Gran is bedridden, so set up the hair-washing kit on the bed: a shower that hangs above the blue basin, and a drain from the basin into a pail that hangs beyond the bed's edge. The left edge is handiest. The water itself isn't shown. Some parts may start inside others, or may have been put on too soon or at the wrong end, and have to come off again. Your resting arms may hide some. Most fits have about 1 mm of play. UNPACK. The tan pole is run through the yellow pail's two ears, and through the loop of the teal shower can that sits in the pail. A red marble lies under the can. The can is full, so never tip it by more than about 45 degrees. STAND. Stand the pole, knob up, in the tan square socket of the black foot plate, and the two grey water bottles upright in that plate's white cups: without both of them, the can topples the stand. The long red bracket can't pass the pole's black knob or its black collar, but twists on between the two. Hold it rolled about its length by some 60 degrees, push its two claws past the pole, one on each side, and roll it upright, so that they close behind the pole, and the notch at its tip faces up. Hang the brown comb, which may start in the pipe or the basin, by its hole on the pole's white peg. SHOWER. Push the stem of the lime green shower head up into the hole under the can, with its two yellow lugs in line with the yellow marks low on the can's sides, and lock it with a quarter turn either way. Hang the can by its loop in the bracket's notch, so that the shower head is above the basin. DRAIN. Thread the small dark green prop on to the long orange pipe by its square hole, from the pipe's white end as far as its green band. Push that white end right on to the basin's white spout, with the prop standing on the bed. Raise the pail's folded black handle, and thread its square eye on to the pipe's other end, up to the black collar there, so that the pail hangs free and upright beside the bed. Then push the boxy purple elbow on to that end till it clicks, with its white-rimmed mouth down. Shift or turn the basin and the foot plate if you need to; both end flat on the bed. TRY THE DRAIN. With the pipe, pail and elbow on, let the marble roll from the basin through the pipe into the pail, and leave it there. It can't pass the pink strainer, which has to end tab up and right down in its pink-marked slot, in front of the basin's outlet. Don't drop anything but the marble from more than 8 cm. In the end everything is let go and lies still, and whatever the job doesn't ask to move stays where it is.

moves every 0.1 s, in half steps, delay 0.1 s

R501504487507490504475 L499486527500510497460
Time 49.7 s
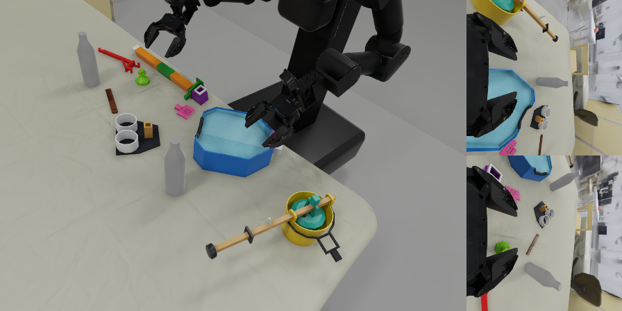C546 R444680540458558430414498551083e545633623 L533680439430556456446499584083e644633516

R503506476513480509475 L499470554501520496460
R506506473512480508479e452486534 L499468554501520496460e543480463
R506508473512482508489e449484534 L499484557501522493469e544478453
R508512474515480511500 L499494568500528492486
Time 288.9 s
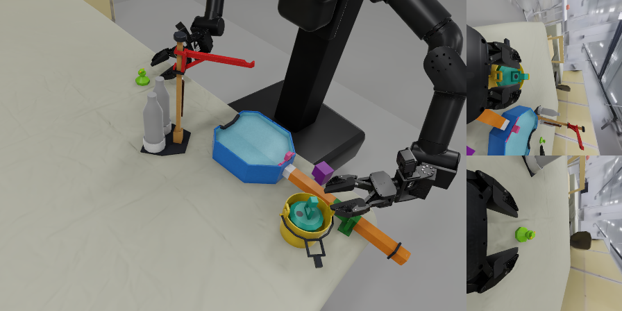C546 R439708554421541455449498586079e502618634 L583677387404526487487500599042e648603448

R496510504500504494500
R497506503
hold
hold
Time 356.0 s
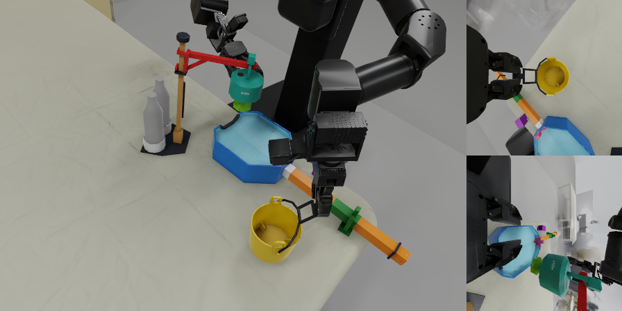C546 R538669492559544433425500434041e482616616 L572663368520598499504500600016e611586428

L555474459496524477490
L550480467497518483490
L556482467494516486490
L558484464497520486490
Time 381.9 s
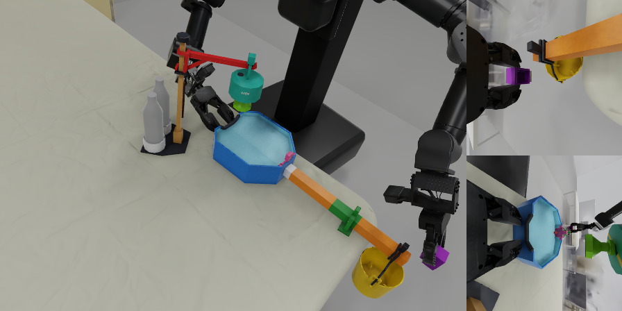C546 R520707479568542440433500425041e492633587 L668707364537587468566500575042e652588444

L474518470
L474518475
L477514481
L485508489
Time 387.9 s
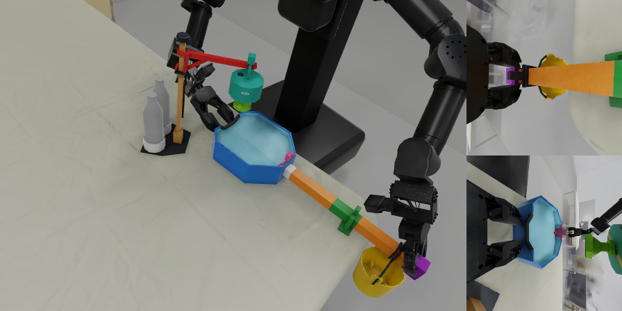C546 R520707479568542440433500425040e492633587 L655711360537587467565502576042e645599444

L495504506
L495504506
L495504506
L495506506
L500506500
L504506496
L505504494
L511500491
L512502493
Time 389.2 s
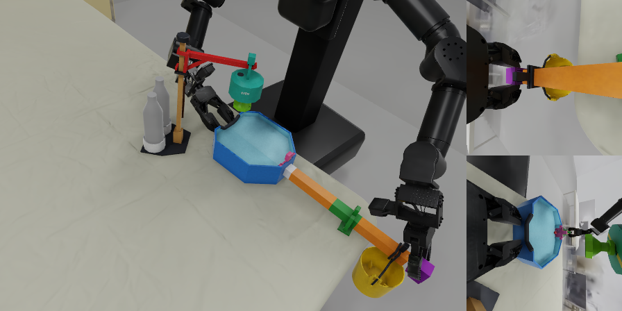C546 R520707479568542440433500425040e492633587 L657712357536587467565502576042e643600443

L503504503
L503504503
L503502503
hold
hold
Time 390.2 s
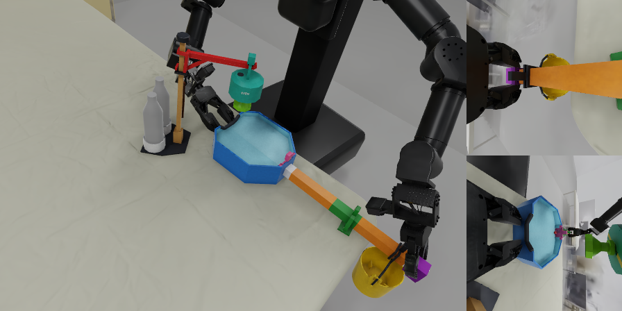C546 R520707479568542440433500425040e492633587 L656713359536587467565501576042e644600444

L495498506
L496498504
L495498506
L493498507
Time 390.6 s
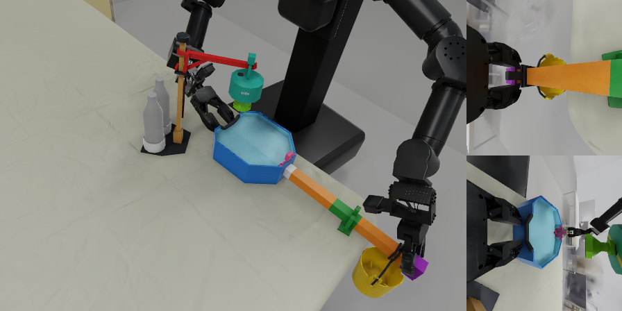C546 R520707479568542440433500425040e492633587 L654713360536587467565501576042e645600444

L492498509
L493498507
hold
hold
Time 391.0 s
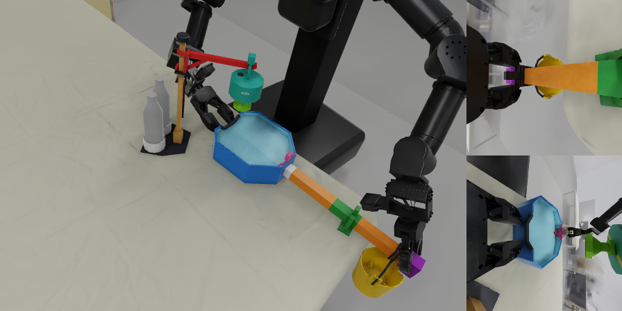C546 R520707479568542440433500425040e492633587 L653713362536587467565501576042e646599444

hold
hold
L497498503
L495498506
L490498507
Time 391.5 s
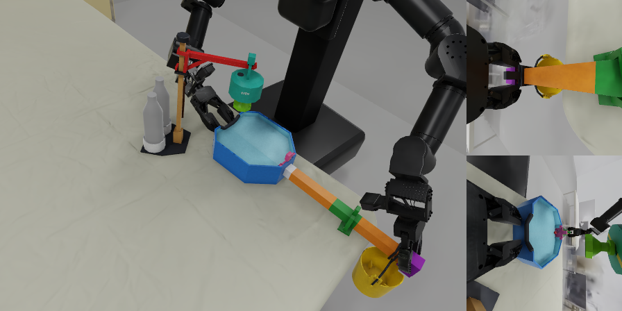C546 R520707479568542440433500425040e492633587 L652713362536587467565501576042e646598444

L490498507
L490498507
L489500509
L485502510
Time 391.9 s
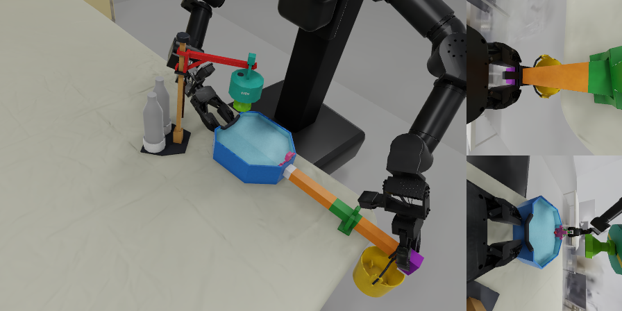C546 R520707479568542440433500425040e492633587 L652712363537587467565501576042e647597444

L481504512
L500500500500500500490
L500500500
hold
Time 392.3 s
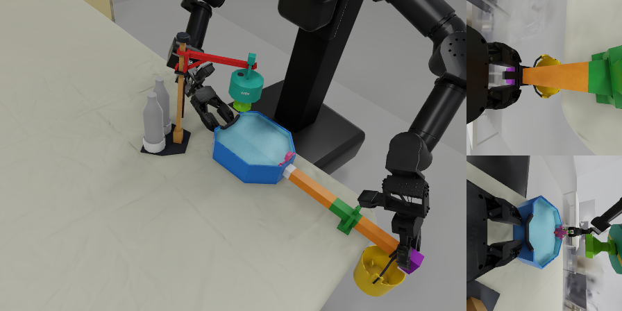C546 R519707479568543440433500425040e492632587 L652711364538586467565501576042e647597444

hold
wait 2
L493504499
L491510497503502503490
L489512503
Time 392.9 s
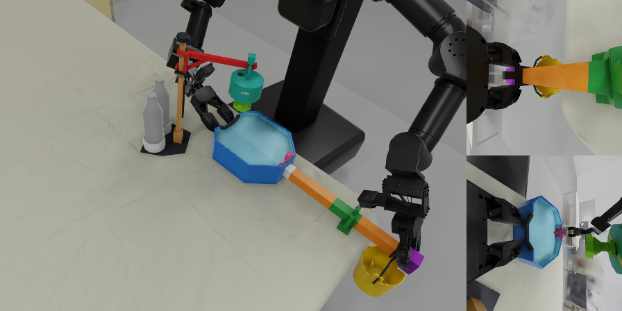C546 R519707479568543440433500425040e492632587 L652711363538586467565501576042e647597444

L488510507503502503490
L485510510
L481512515504502504490
L478514518506502505490
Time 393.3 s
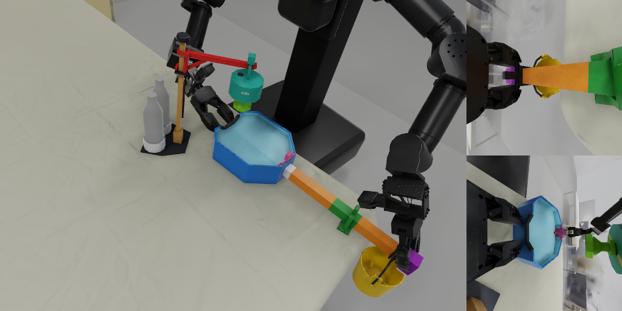C546 R519707479568543440433500425040e492632587 L652712363537587467565501576042e647597444

L474516519507504507490
L470518521507504507490
L468522525509504505490
L466524528509504505490
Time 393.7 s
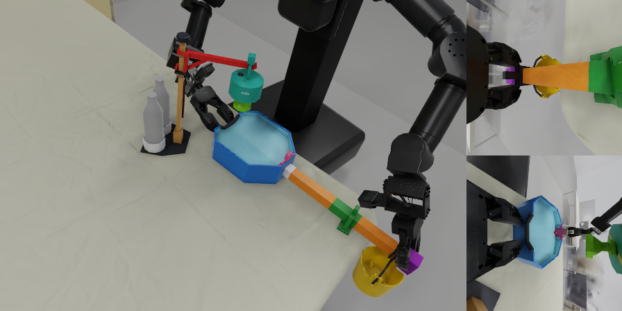C546 R519707479568543440433500425041e492632587 L651712364537587468565501576042e647597444

L460526528509506508490
L457528531509506508490
R504498498 L456528535512506508490
R506496497 L455528537512506508490
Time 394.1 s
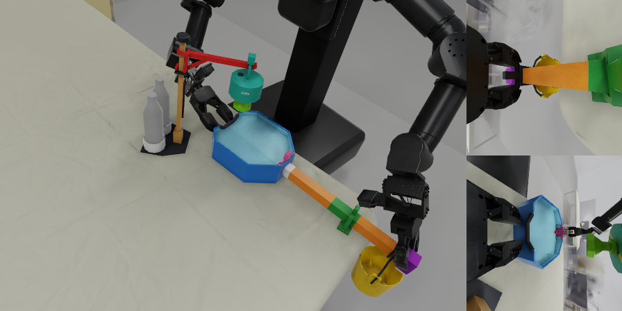C546 R519708480567543440433500426041e492632587 L651712364536588468566501575042e647597444

R508494494 L453530538513506509490
R508494494 L450532538513506509490
R510494493 L450534541513506509490
R512492493 L446536543512506511490
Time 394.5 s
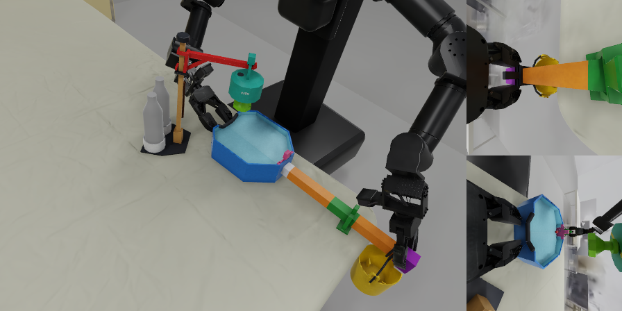C546 R518708480567544440433501426042e492632587 L650712365535588469566500575042e647597444

R512492493 L445538544513506512490
R512492493 L446538546515506511490
R514490491 L448536544515506511490
R515488490 L449536543513506509490
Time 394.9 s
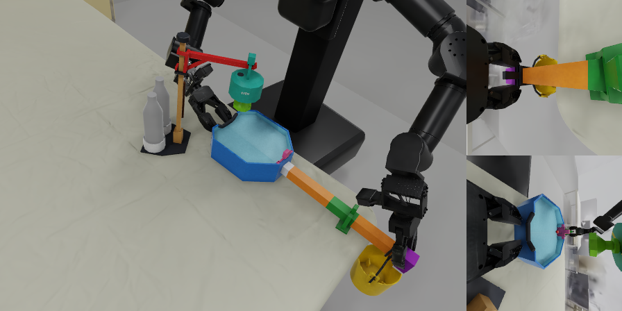C546 R517709481567544440433501426042e492632587 L649713365535588469567500575042e647597444

R515488490 L449536543513506509490
R515488490 L449536543512506511490
R515488490 L449536543512506511490
R515488490 L449536543513506509490
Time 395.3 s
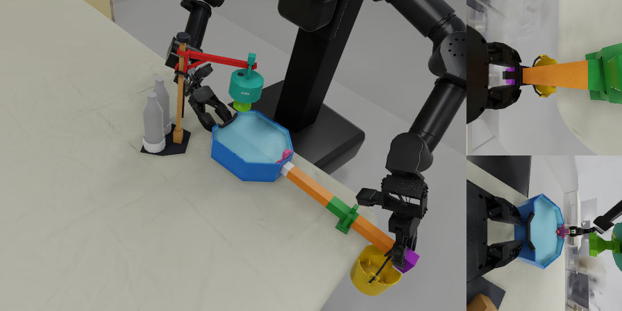C546 R517709481567544440433501426042e492632587 L649713365535588469567500574042e647597444

R515488490 L449534543513504509490
R515488490 L449534543513506509490
R515488490 L449536543513506509490
R515488490 L450536541512506511490
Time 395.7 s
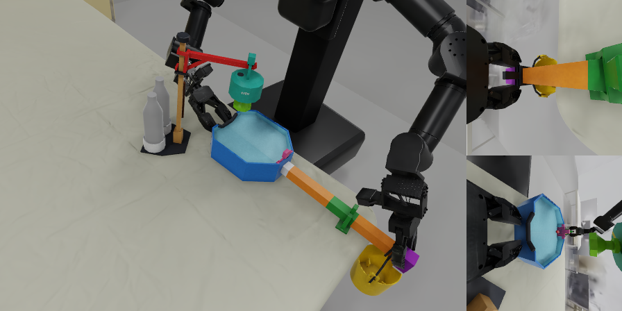C546 R517709481567544440433501426042e492632587 L649713365535589469567500575042e647597444

R517488488 L455532537510504510490
R518488487 L460530534509504508490
R518488487 L464526529509504505490
R521488487 L470524526506502505490
R521488487 L474522522506502505490
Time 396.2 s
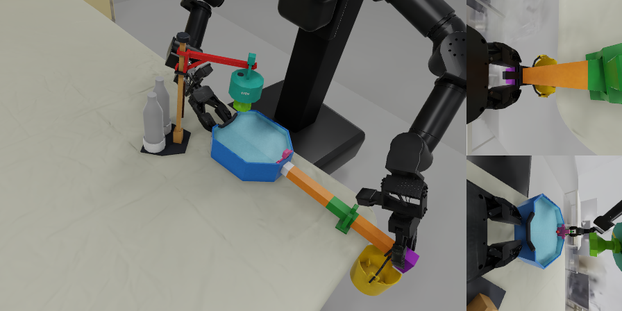C546 R517709481567544440433501426042e492632587 L649713365535588469566500575042e647597444

R521488487 L478518518504502504490
R522488485 L483516515
R522488485 L486514512503500503490
R521488487 L490512510
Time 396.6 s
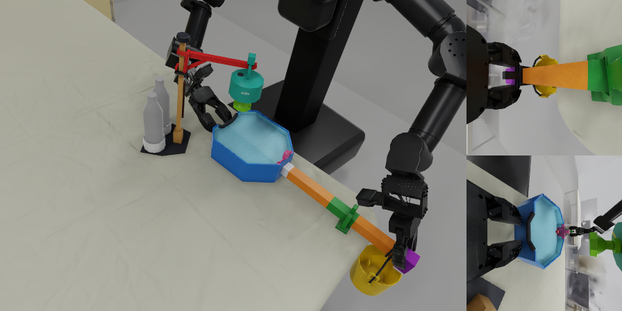C546 R518709480567544440433501426042e492632587 L650713364535588468566501575042e647597444

R521488487 L493510507501500501490
R518488487 L493508504
R515488490 L494506503500500500490
R514488491 L493506502
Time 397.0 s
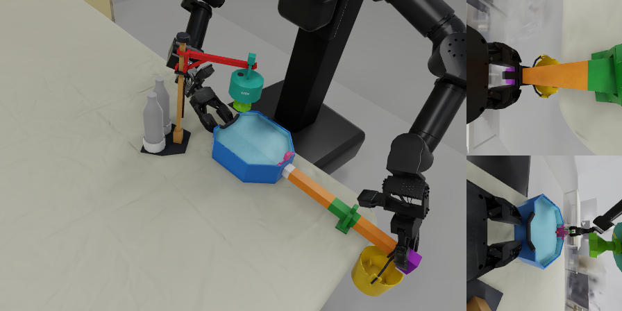C546 R519709479567544440433501426042e492633586 L651712364536588468566501575042e647597444

R512490493 L496504502500498500490
R512490493 L499500499
R511492494 L500500497499500501490
R510492495
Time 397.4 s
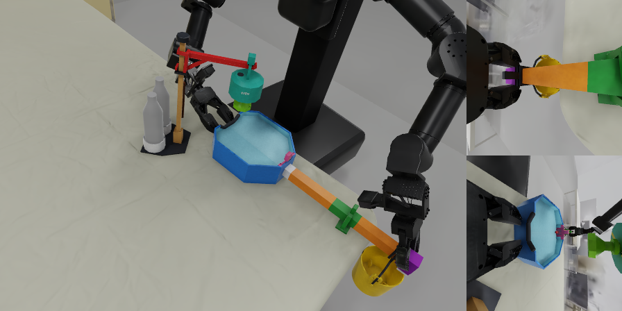C546 R519708479567544440433501426042e492633586 L651712363537587467565501576042e647597444

R510494495
R508494497 L496502502
R508494497 L496502502
R508494497 L496502502
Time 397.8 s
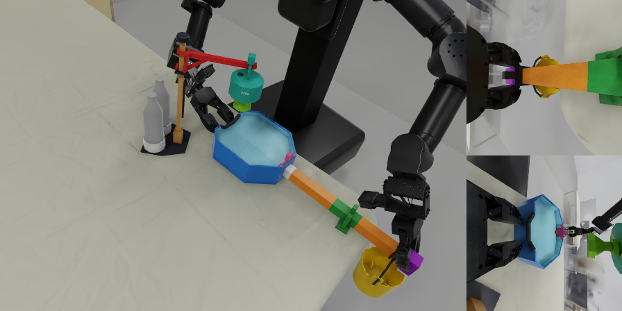C546 R519708479567543440433500426042e492633586 L652712363536587467565501576042e647597444

R508494497 L496502502
R508494497 L496502502
R508494497 L496502502
R508494497 L496502502
R508494497 L496502502
R508494497 L496502502
R508494497 L496502502
R508494497 L496502502
R508494497 L496506502
R508494497 L496510502
R508494497 L496508502500500500520
R507494496 L496506502500500500520
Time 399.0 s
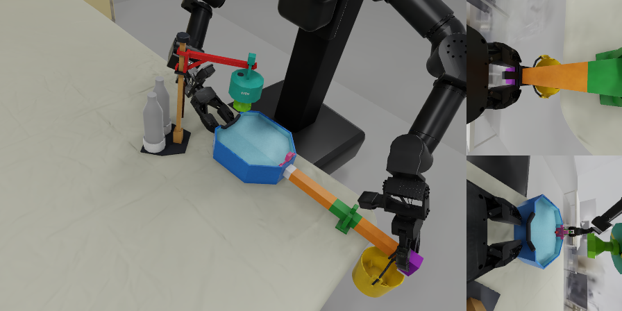C546 R520708479567543440433500426042e492633586 L652713363537587467565502576042e647598444

R506494497 L496506504500500500518
L501502501501500499509
L503502503
hold
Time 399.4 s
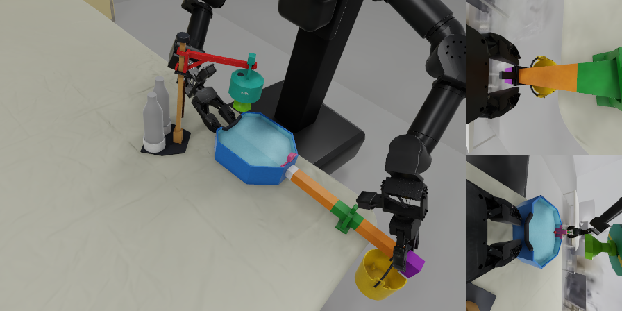C546 R521707478568542440434500425041e493633586 L651713363536587467565501576060e646598444

hold
hold
L490476510
L479448519
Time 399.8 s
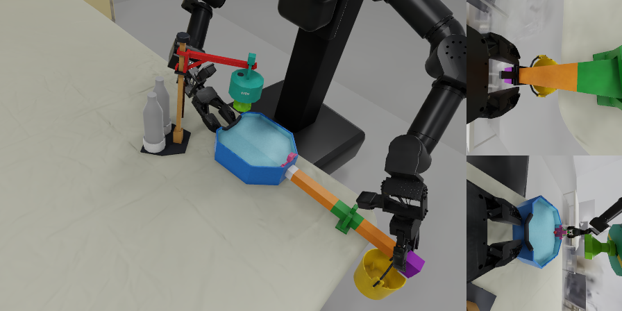C546 R521707478568542440434500425041e493633586 L650713364537587467565501576060e647597444

L479432516
L483432515
L488430513
L489428512
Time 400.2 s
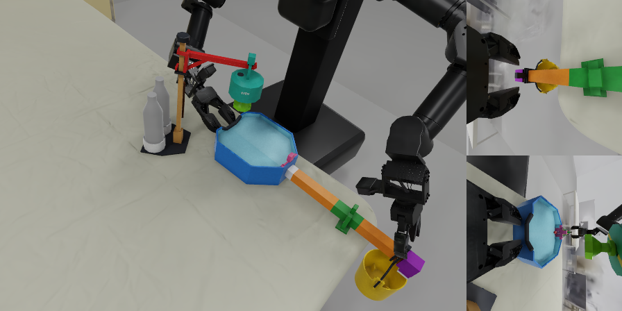C546 R521707478568542440433500425041e493633586 L647700367537587467565501576060e651585442

L493456504
L497486500
hold
hold
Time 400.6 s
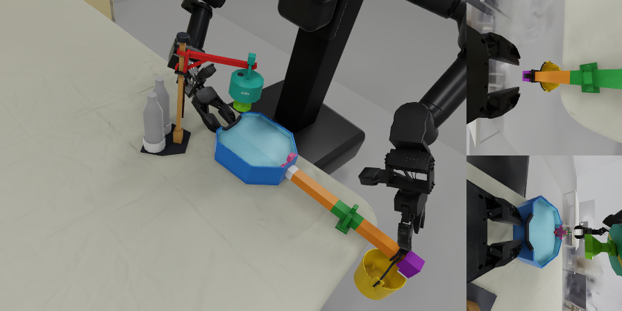C546 R521707478568542440433500425041e493633586 L646693368537587467565501576060e652577441

hold
hold
hold
hold
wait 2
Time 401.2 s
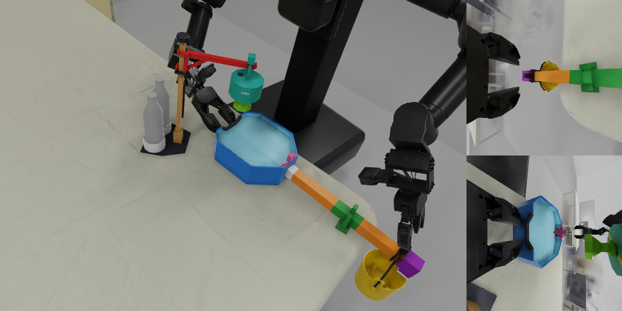C546 R521707478568542440433500425041e493633586 L645693368537587467565501576060e652577441

hold
hold
hold
hold
hold
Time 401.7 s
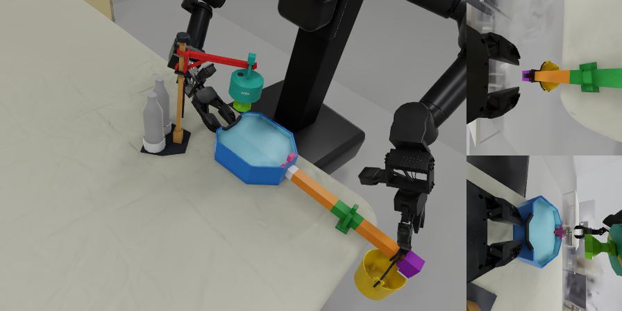C546 R521707478568542440433500425041e493633586 L645693368537587467565501576060e652577441

hold
hold
hold
hold
hold
